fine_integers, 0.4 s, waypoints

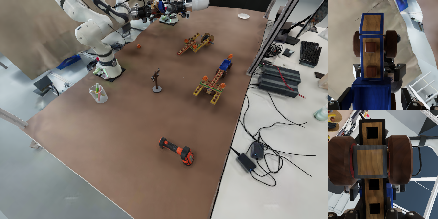R 129 18 311, 90 38 19, -36 45 82, 32. L 174 31 313, -92 -36 -17, 33 -46 -82, 70. Camera 821 -1087 765, -29 48 -83, 87 49 -2
12877,1815,31053,4232,14178,11386,3231,17401,3147,31313,-16628,-13543,17260,7047

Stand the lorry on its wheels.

12877,1826,31038,4233,14183,11386,2,16476,3114,31517,-16729,-13670,17250,7022
